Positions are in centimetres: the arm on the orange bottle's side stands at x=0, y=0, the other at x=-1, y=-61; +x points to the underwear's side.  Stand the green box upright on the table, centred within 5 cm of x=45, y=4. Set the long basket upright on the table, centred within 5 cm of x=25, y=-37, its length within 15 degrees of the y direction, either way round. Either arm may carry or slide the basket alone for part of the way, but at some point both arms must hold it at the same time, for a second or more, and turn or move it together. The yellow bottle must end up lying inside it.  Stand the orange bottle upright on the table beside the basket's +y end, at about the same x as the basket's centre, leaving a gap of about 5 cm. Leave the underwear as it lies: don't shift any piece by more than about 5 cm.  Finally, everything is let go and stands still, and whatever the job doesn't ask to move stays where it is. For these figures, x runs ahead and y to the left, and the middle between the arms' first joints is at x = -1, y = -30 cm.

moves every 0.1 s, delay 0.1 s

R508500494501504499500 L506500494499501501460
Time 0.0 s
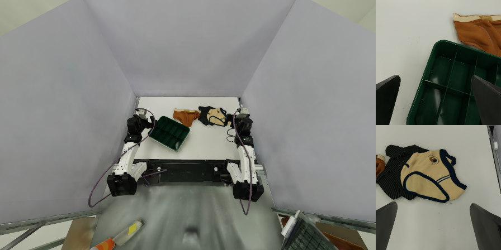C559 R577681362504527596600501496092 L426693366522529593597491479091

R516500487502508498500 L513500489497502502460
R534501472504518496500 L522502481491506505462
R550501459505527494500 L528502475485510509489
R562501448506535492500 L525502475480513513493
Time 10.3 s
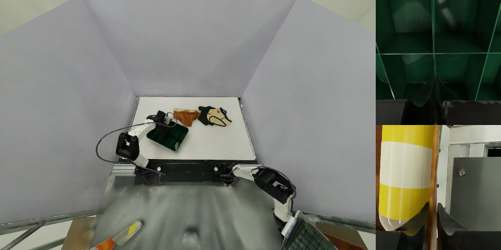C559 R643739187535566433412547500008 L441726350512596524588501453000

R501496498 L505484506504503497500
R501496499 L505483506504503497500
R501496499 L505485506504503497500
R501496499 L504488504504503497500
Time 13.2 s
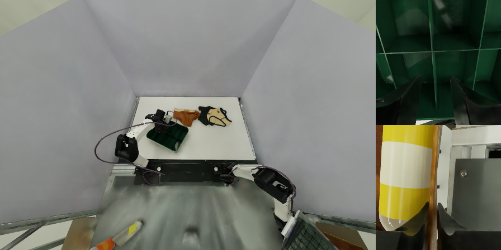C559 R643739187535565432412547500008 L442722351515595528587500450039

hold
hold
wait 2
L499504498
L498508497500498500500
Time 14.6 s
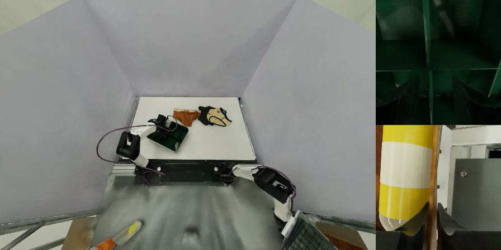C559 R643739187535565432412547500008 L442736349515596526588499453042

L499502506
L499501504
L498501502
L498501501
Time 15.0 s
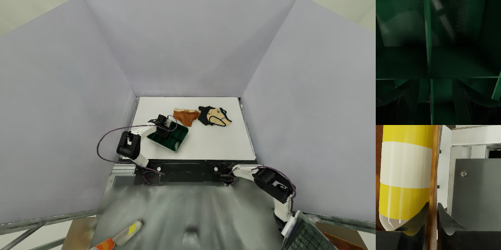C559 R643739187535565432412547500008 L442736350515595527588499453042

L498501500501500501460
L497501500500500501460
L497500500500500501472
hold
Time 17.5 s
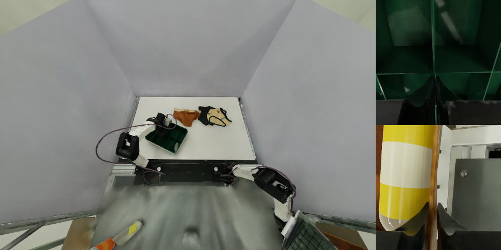C559 R643739187535565432412547500008 L441730350514595527589500454001

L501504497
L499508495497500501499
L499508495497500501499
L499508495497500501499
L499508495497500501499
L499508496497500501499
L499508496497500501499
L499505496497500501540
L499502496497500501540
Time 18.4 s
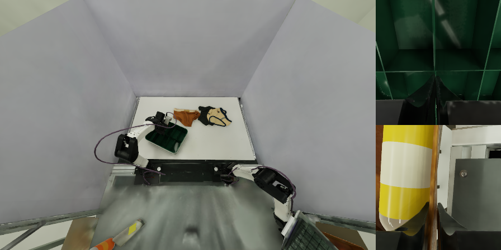C559 R643739187535565432412547500008 L442728351515594530589500454004

L498494495497500501534
L498484496
L496480492501499500500
L495479490503498499500
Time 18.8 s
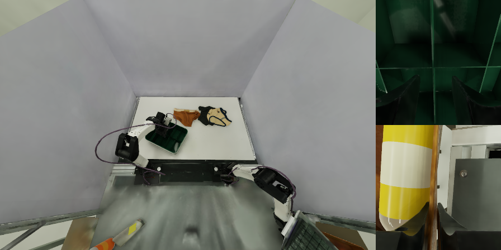C559 R643739187535565432412547500008 L441728349514596525589499454041

L494487488504498499500
L493496487504499499500
L493511488
L494518493
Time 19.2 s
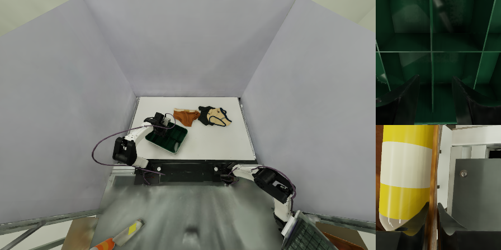C559 R643739187535565432412547500008 L440726345514595527590499456041

L498515502503500500500
L500511508505500499500
L501506509505500499500
L500505508504500499500
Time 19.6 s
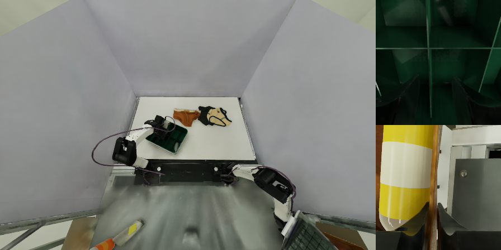C559 R643739187535565432412547500008 L439731343513596525590499456041

L500503506503500500500
L499503505503500500500
L499502504
L498502504
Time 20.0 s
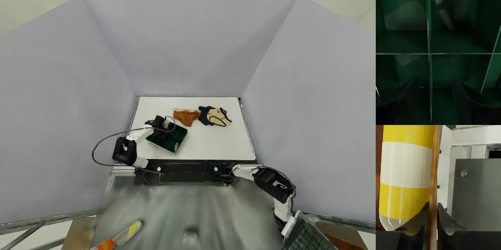C559 R643739187535565432412547500008 L439731344514595526590499456041

L499501503
L499500503
L499499502
L499499501
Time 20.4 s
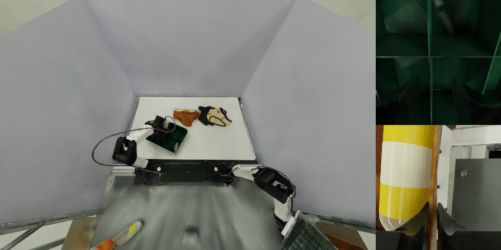C559 R643739187535565432412547500008 L439732344514595528590500456041

hold
hold
hold
L499499500500500500460
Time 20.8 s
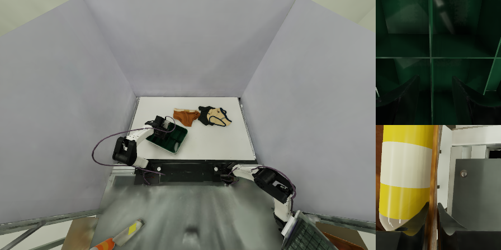C559 R643739187535565432412547500008 L439732344514595528590500456041

L500499500500500500460
L500499500500500500472
hold
hold
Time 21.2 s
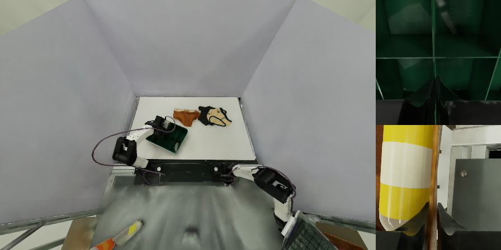C559 R643739187535565432412547500008 L439732345513595528590501455001

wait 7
L495499502
L489499504
L476499511
L466499517
L459499523500498500499
L458499527500497500499
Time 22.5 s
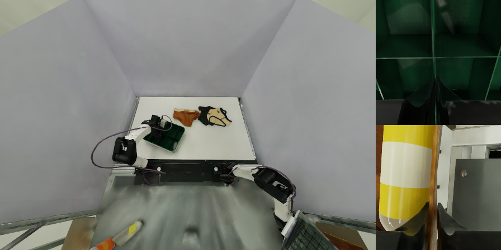C559 R643739187535565432412547499008 L431732347512595529591500459001

L459499531500494500499
L461499533500491500499
L463499536501488500499
L465499538501485500499
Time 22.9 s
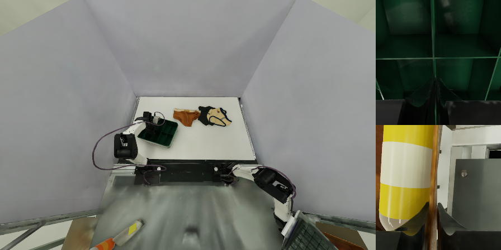C559 R643739187535565432412547499008 L419732355509595529595500469001

L466499541501484500499
L468499544501483500499
L471500545501485500499
L473500544501487500499
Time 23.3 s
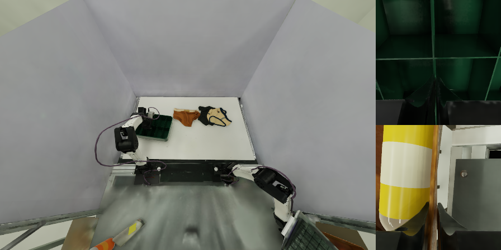C559 R643739187535565432412547499008 L409732367505595531599500484001

L478500540501492500499
L481500538500495500499
L486500530
L489500525
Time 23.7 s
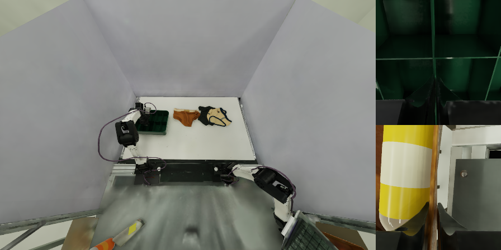C559 R643739187535565432412547499008 L403732379502595531600500492001

L493501516
L495501511
L496501507
L497501506
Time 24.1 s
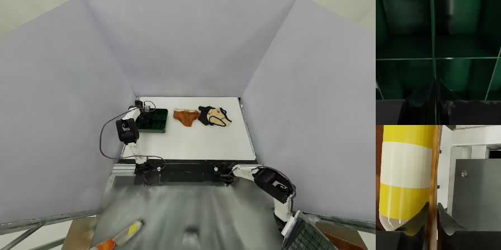C559 R643739187535565432412547499008 L402732383502595531600500493001

L497501506500500500529
L497501506501500500529
L497501506500500500525
L498502504
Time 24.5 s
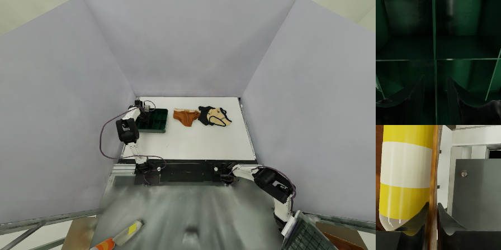C559 R643739187535565432412547499008 L401732383501595531600501494029

L499502503
hold
hold
hold
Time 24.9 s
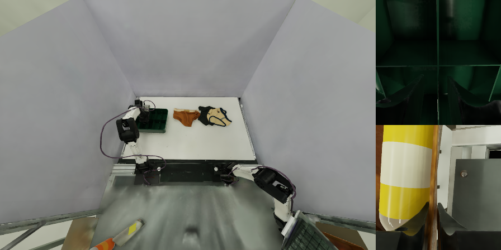C559 R643739187535565432412547499008 L401733384501595531600501494029

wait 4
R499498499
R499496498
R498491497
R498487497
R497488497
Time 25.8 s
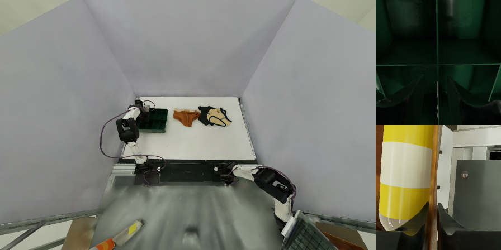C559 R644738186535564432412547499008 L401733384502595531600500494029

R496489498501501500493
R495492500
R496494501
R496495501
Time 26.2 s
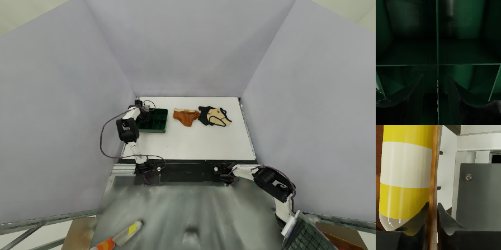C559 R644736186535564432412548499008 L401733384502595531600500494029

R496496501
R496495500
R496495500
R497495500
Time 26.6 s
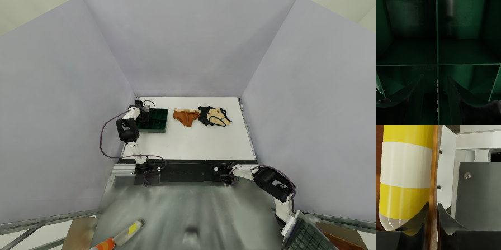C559 R644736186535565432412547499008 L401733384502595531600500494029

R499496500
R499498499
hold
R499502499
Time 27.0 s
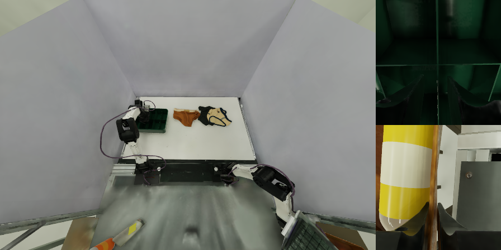C559 R644734186535565432412547499008 L401733384502595531600500494029

R498502499
R499502499
R499502499
hold
hold
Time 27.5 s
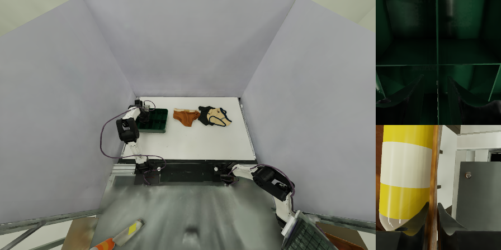C559 R643734186535565433412547500008 L401733384502595531600500494029

hold
R499499499
R499496498
R496489496500502500493
R493482495500504500493
R487475493498508499493
R481469491496512499493
R472474489493518499493
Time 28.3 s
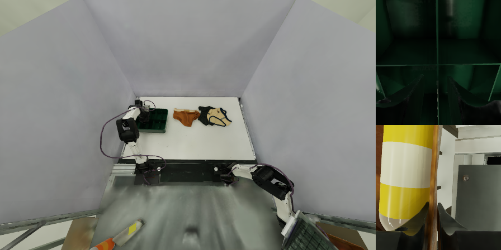C559 R642731185534565432412548502008 L401733384502595531600500494029

R464483488491523500493
R454498494491526502493
R445513501492527503493
R439518509493526504493
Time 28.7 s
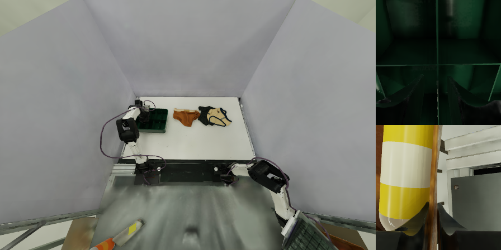C559 R634723182522558422414549512008 L401733384502595531600500494029

R438514512493525504493
R439503518492523503493
R442494523491521503493
R445487531493519503493
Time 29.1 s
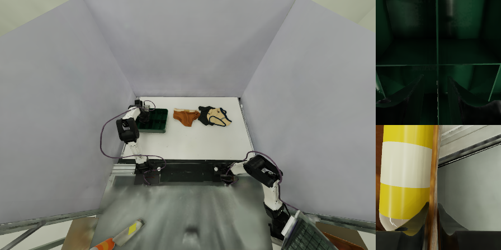C559 R618729189504557418415545528008 L401733384502595531600500494029

R447486537496518504493
R449488543501515506493
R448494550507514508493
R449501558512510510493
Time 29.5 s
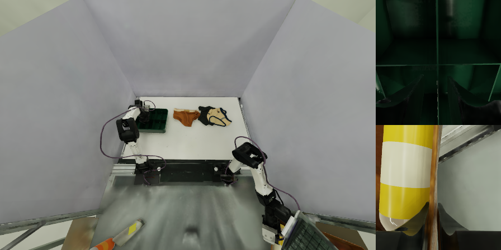C559 R607718198495550413420550533008 L401733384502595531600500494029

R450506563517508512493
R455508568519503513493
R460508570521500514493
R469503570521494513493
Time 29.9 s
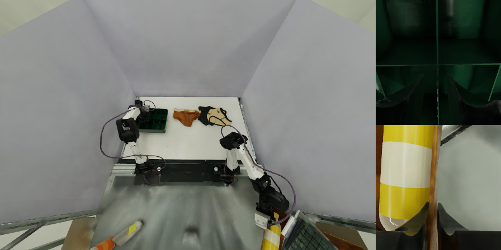C559 R596708214491553416420547538008 L401733384502595531600500494029

R479495569519490511493
R487491567517485510493
R491492566516481510493
R492500558516482511493
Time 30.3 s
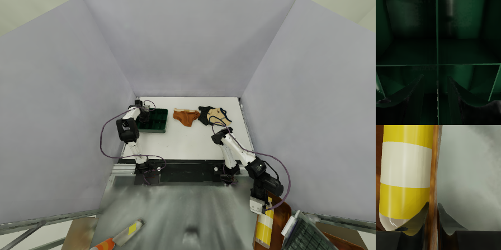C559 R591699232497559419416542534008 L401733384502595531600500494030

R491506549515484512493
R492512534513489512493
R493515521511493511493
R495516511509496510493
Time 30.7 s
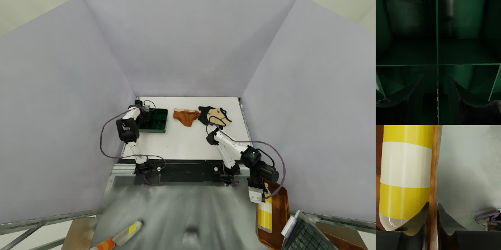C559 R589694245508563423411539523008 L401733384502595531600500494030

R496514506507498508493
R498511503505498507493
R499509501504498506493
R499509500504498506493
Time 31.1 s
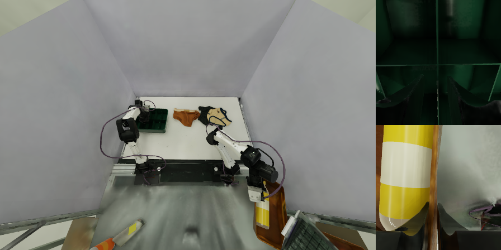C559 R588696247508566426410536523008 L401733384502595531600500494030

R499508500504499506493
R500507500503499505493
R499505500502500503493
R498501499
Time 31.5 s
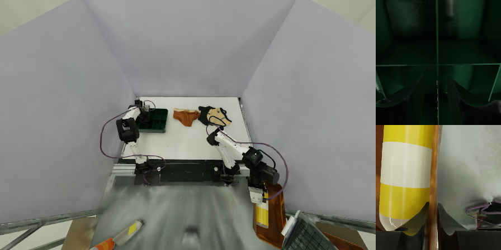C559 R589698248506570428408531522008 L401733384502595531600500494030

R497499498
R497499499
R497499499
R497499499
R498499499
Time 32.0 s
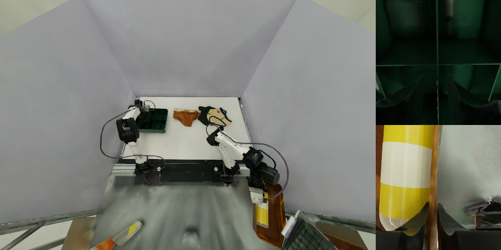C559 R589698248506570429407530522008 L401733384502595531600500494030

hold
hold
hold
hold
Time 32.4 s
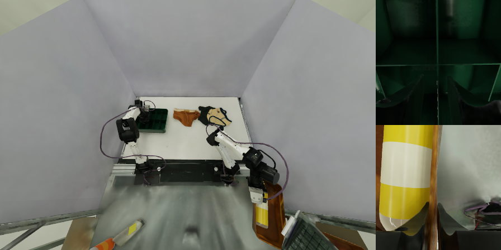C559 R588698248505569428407530522008 L401733384502595531600500494030

hold
R500496507500497499493
R499493514501494499493
R497484531502486499493
R498479546503477499493
R495478560504467498493
R491483568505461498493
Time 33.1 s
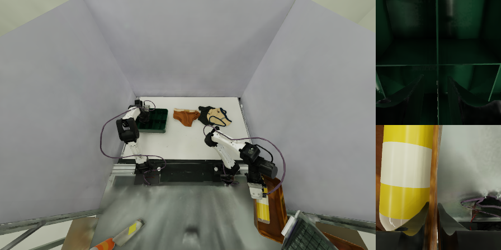C559 R587691255515567428406533512008 L401733384502595531600500494030

R484492567504458498493
R483500563504456499493
R483504556502454497493
R480505547500459496493
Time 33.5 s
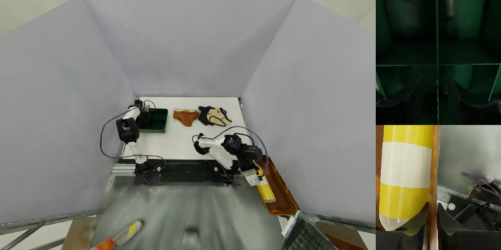C559 R582685272548563439413540472008 L401733384502595531600500494030

R482504540497460494493
R486504538496456493493
R491503536497454494493
R494502534497454496493
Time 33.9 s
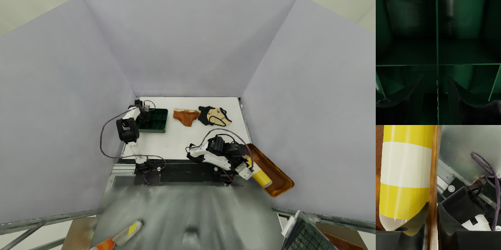C559 R574686281572555458432544442008 L401733384502595531600500494030

R499501533497453499493
R502501533497453501493
R504500534497452504493
R504500535497452506493
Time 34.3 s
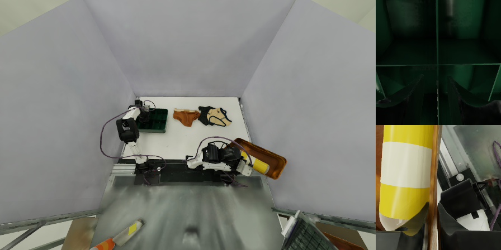C559 R571687287584554489462542417008 L401733384502595531600500494030

R506499536497452508493
R508499538497452509493
R509499540497452509493
R509498542498452507493
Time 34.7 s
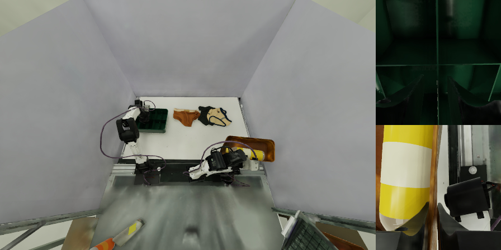C559 R571687291577560520497536407008 L401733384502595531600500494030

R509497544499451506493
R507496546500450504493
R505497549501450503493
R502498550502451503493
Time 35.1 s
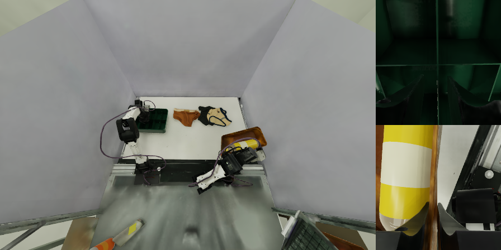C559 R573687298558567546533532411008 L401733384502595531600500494030

R498499552503451503493 L500490500
R494499553503449503493 L500481500
R489502555504447503493 L503458499
R486504554505449503493 L506440496
